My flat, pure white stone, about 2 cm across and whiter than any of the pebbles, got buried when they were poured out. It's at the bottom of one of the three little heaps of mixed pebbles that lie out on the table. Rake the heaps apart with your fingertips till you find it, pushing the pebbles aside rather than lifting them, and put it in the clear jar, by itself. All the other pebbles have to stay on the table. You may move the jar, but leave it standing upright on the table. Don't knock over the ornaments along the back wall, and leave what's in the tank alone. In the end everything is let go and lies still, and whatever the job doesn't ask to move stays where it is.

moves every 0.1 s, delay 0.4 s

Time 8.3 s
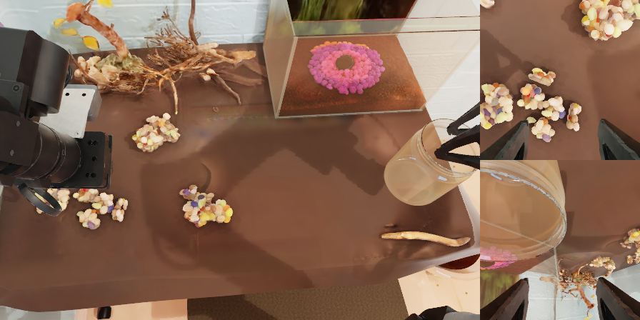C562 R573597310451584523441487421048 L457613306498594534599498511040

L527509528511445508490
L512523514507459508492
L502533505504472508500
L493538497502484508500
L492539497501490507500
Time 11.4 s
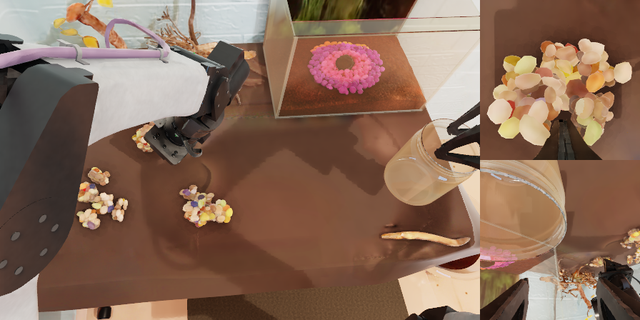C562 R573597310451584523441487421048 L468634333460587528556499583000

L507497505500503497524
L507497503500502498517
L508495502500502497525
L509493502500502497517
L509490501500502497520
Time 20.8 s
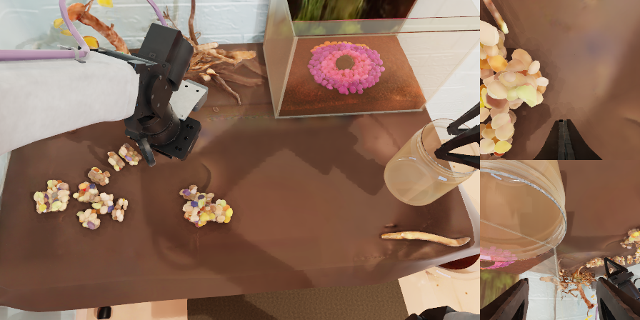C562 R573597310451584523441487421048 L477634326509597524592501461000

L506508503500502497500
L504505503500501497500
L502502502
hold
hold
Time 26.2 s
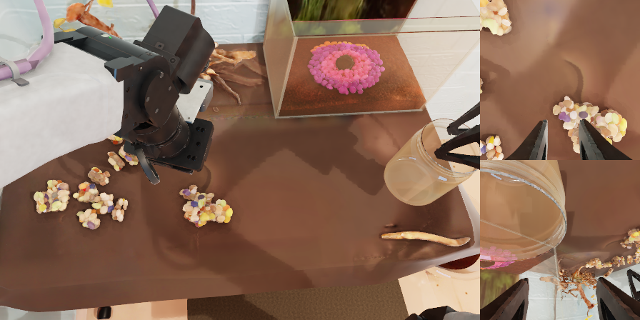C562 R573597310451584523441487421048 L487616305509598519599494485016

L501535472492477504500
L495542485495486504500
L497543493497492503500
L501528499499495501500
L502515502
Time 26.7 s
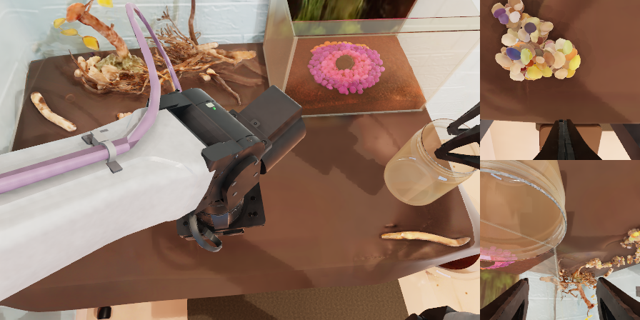C562 R573597310451584523441487421048 L499621286503600508597495522000

L502506502
L499504500
L497505498498500502500
L496505497497500503500
L496504497497500503500
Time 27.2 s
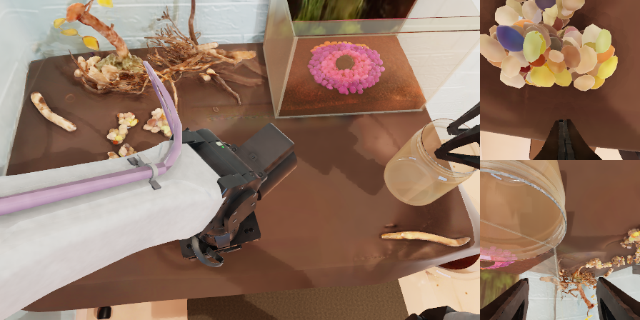C562 R573597310451584523441487421048 L499630285502600507595496530000

L496503497498500502500
L498500498
L499499499
hold
hold
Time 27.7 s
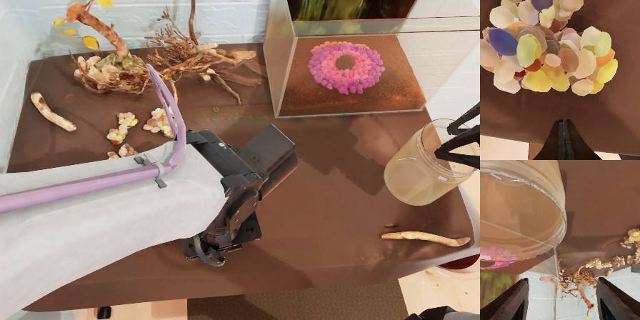C562 R573597310451584523441487421048 L498632285500600506595498530000

hold
L500506500
L501514501
L501514501
L500512500
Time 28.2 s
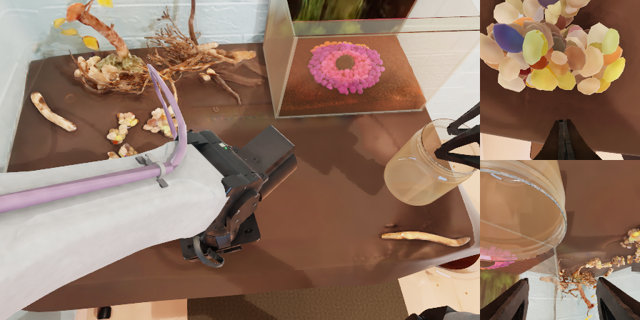C562 R573597310451584523441487421048 L498632284500600505595499530000

L495506519
L491503539
L487502556
L486499564
L491499546501504500514
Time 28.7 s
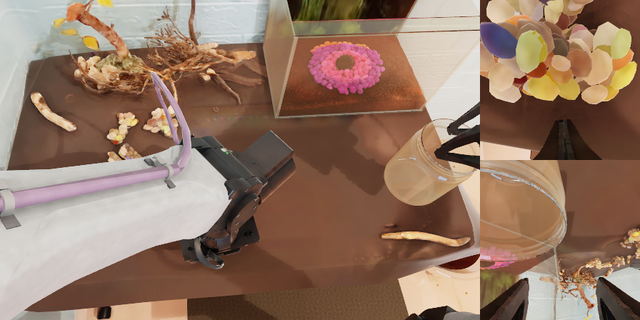C562 R573597310451584523441487421048 L498635284499600504595499530000

L494500526501505500508
L498501507500505501519
L500500499500504501512
L502500496501503501524
L502499494502503501516
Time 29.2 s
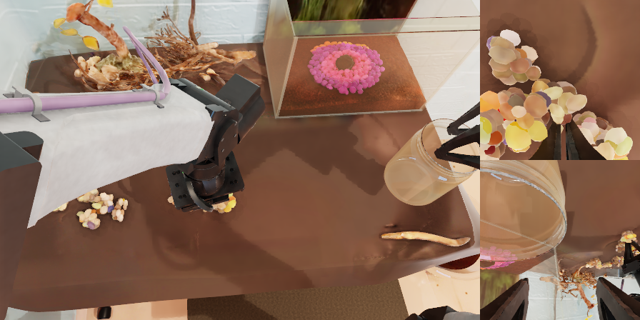C562 R573597310451584523441487421048 L492635304500600505594498534010

L503498491505502502525
L502495490508501502517
L503489493513500502520
L503486494516499503512
L503483498518499503506
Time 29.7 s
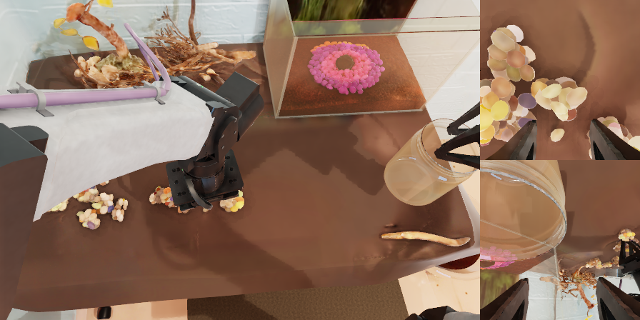C562 R573597310451584523441487421048 L492636302499600504595500530045

L504483500519498502500
L502486502517498502500
L501490504514497501500
L500492507511497500500
L499493508508497500500
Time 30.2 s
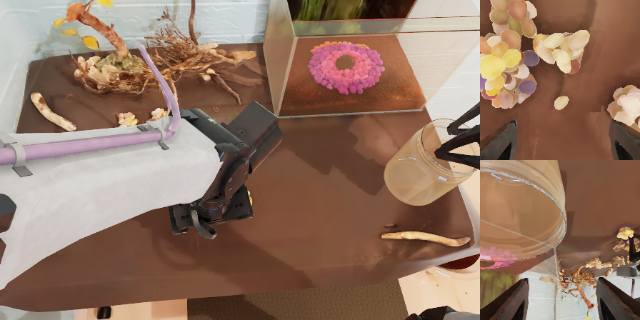C562 R573597310451584523441487421048 L494633295495599516596501527065

L499493507507498499500
L500493507506499499500
L501493506506499499500
L501494505505499499500
L500497503
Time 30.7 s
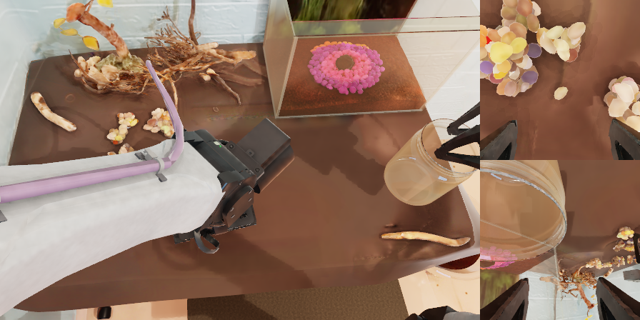C562 R573597310451584523441487421048 L494632295492597524596501529065

hold
hold
hold
hold
hold
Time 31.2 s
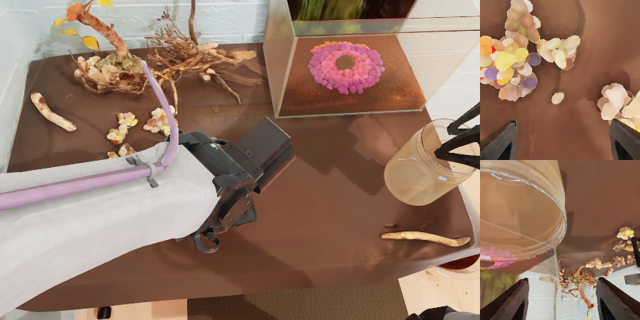C562 R573597310451584523441487421048 L494631296493595529595498530065

L496488504
L492475508
L484466519499508500492
L477460531500516499492
L470474538499530500480
L468489539499542501484
L471500540498552501476
L475504543500557499484
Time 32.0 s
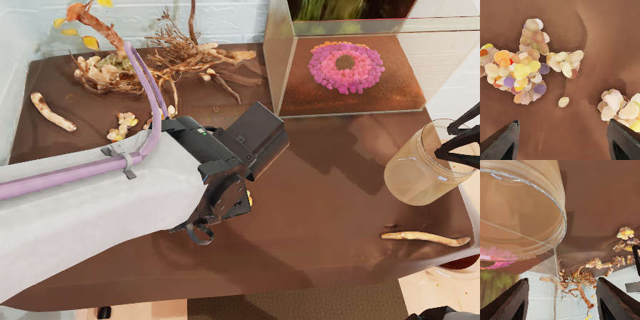C562 R573597310451584523441487421048 L490623302494595531596497528057

L478505544501560498476
L480506548501561497483
L487508543502556497481
L493511536503550496490
L500521521502537496500
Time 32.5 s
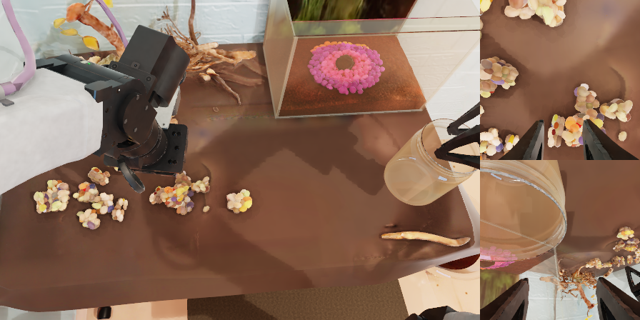C562 R573597310451584523441487421048 L470621315505596528599499483019

L503528515501525495500
L504532513501515495500
L504534512502509495500
L505525509501506495500
L505517505501505495500
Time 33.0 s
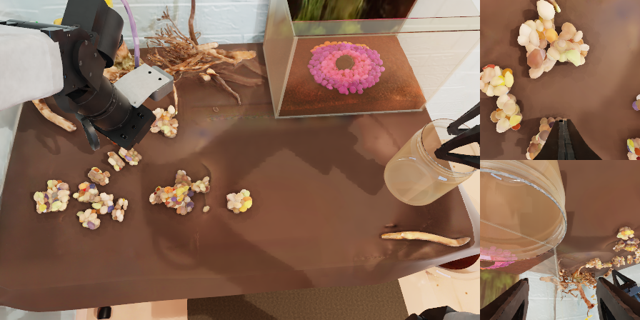C562 R573597310451584523441487421048 L462627327517596522580499439000

L506508506501504495500
L505506504501503495500
L505507502500503495500
L505507501499503496500
L504507500499502496500
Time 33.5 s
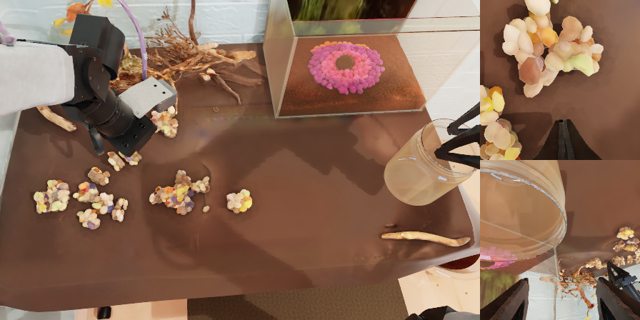C562 R573597310451584523441487421048 L461634329519596522576500435000

L503505500499502498500
L502502500
hold
hold
hold
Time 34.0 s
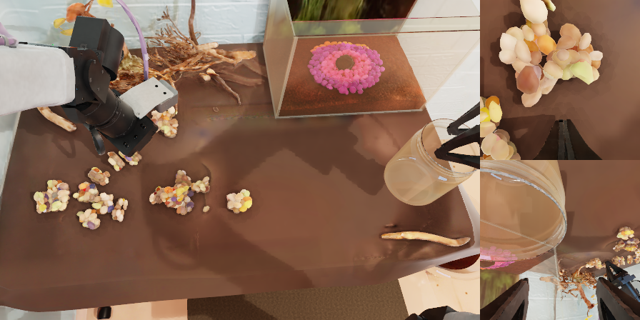C562 R573597310451584523441487421048 L462635329523595522574498433000

hold
L485501513495499504500
L470502526490499509500
L458500537491499508500
L451497536494500507500
L465496515495501505500
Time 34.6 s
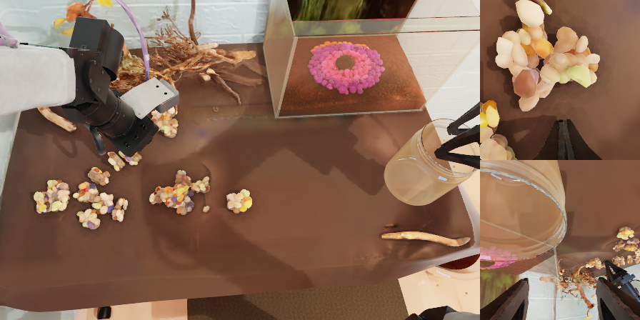C562 R573597310451584523441487421048 L462636330523595521574497433000

L482498500496502504500
L497495492496503503514
L502491493497503502512
L503486494499502502525
L503481495500501501516
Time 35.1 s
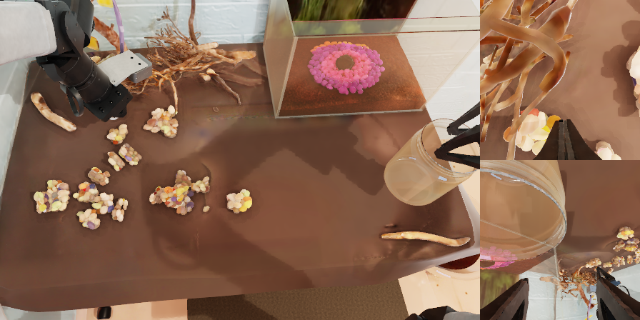C562 R573597310451584523441487421048 L446636344518597517576498436000

L503478494503501500521
L504475493504501499513
L504476492506501498506
L505478494507501497500
L505484496507501497500
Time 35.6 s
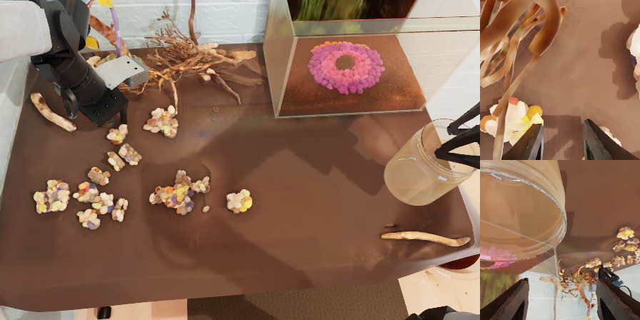C562 R573597310451584523441487421048 L447636341518597513575495434034

L505486499506501497500
L503486501505501498500
L503487502504500499500
L502487502504500499500
L502486502504500500500
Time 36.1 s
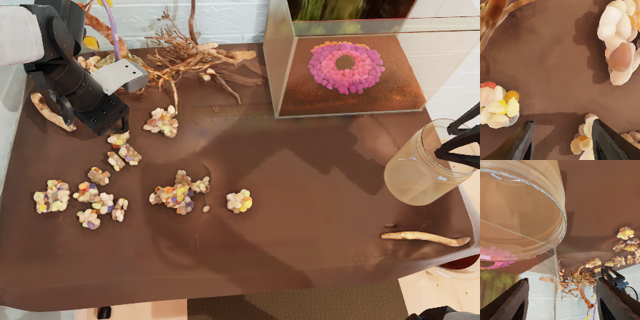C562 R573597310451584523441487421048 L448634337521597516575495434040

L502487502504500500500
L502487501503500500500
L502487502
L502490502
L501494501
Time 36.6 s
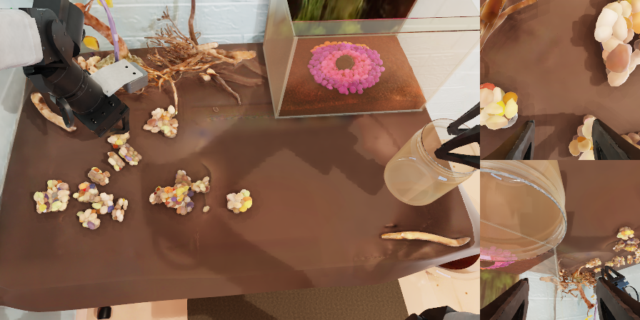C562 R573597310451584523441487421048 L448634337521596517574495433040

L501498500
hold
hold
L492499504505506499487
L484499507509512499487
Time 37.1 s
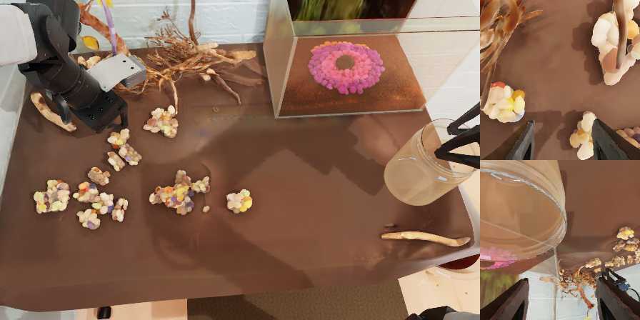C562 R573597310451584523441487421048 L448631338521596520574497433040

L477499509513518498476
L470499511516522499483
L472501513518525499481
L476503516519527499489
L482509518518526500500
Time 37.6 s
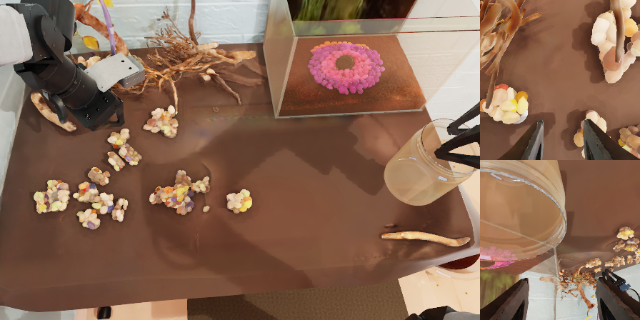C562 R573597310451584523441487421048 L445631339524594523569499428019

L485517519516525500500
L492526516511518500500
L497530512506512500500
L500523508503507500500
L501516505502504499500
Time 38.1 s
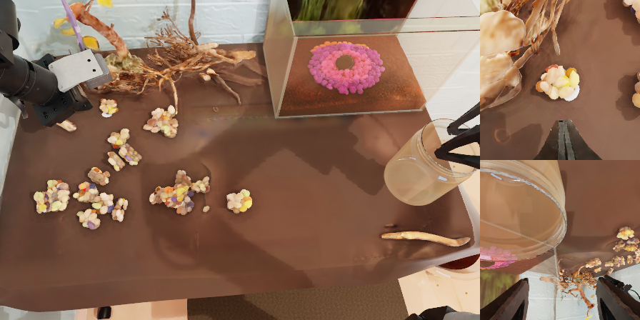C562 R573597310451584523441487421048 L433629344532588535549517414000

L501513503
L501513502
L500514501
L500515500
L500513500
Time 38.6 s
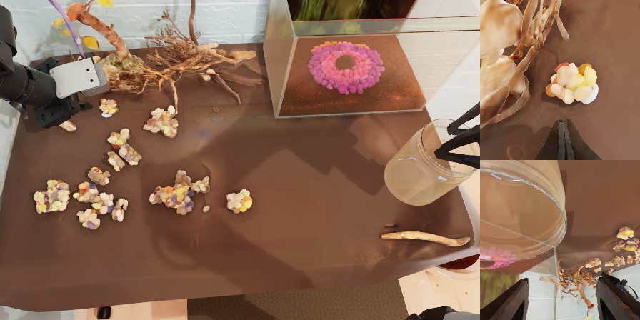C562 R573597310451584523441487421048 L432634347535586537541522411000

L499508500
L498501501
L498499501
hold
hold
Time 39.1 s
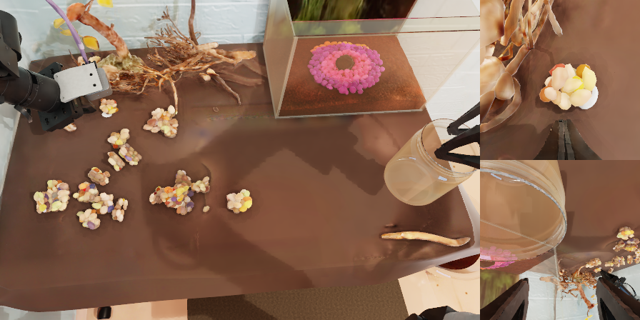C562 R573597310451584523441487421048 L433638347536586536540520410000

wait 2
L508499500502500498500
L516498501505500496500
L524496500507500493500
L530493498508499491500
L534490497509499491500
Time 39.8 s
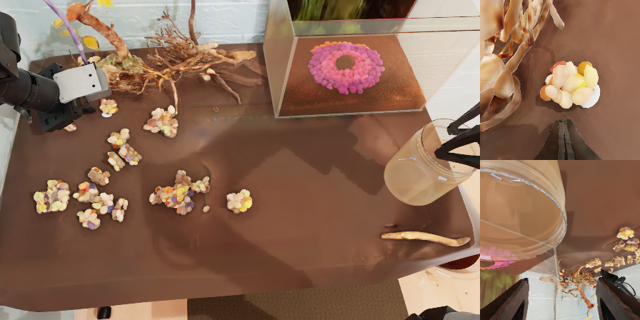C562 R573597310451584523441487421048 L432637347536586537540521411000

L537489498509500490500
L528489500507500493500
L516490501505499495500
L505486500501496498500
L500483497497494499500
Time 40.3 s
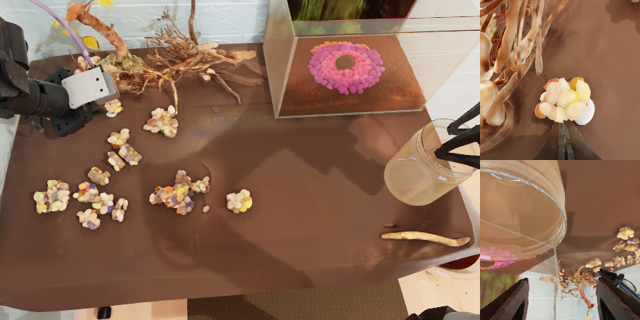C562 R573597310451584523441487421048 L440638347544578545542527413000

L496480494489487500514
L491478492482480501512
L487480492475472503529
L486484489469466504520
L489491486470467505519
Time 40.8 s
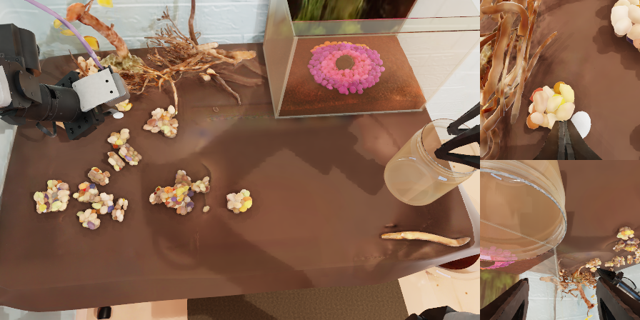C562 R573597310451584523441487421048 L443637346546577545546523414003

L491497483473470505509
L494505481479479504500
L495509482485486503500
L497509486490492503500
L498508490493495503500
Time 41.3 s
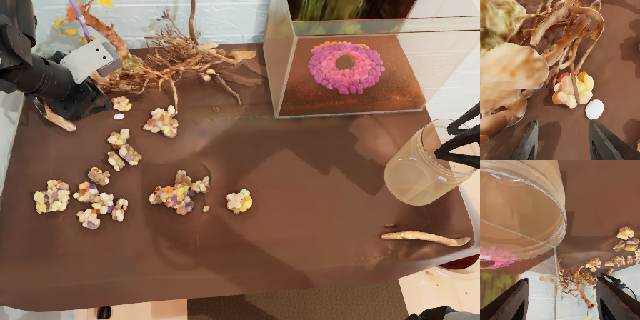C562 R573597310451584523441487421048 L440629348531588536571503430040

L499506493495496503500
L499505495496497503500
L500504496497498502500
L500503497
L500502498
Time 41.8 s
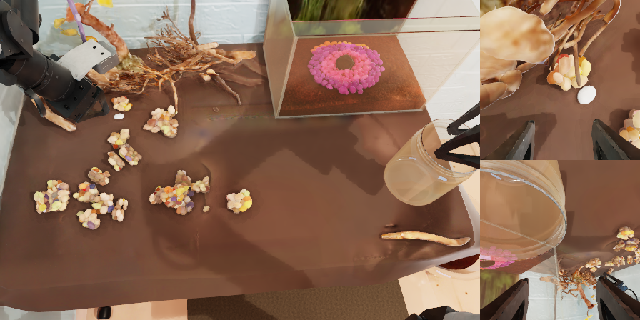C562 R573597310451584523441487421048 L439630344527592529578497438040

hold
hold
hold
hold
R501509498 L511503501501490499500
